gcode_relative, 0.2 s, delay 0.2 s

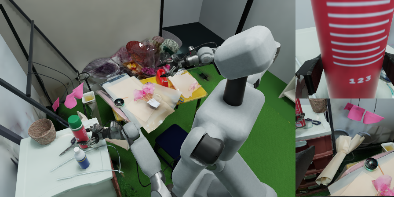R 461 -145 433, 65 68 -34, 72 -69 0, 100. L 582 415 257, 74 63 -22, 65 -76 0, 66. Camera -47 593 1135, 43 -54 -73, -78 -63 0

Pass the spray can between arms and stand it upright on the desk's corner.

T1 G91 G1 X0.0 Y0.0 Z0.0 A0.0 B0.0 C0.0 S100.1
T2 G91 G1 X3.9 Y-9.3 Z25.4 A-0.2 B0.3 C-2.3 S25.4
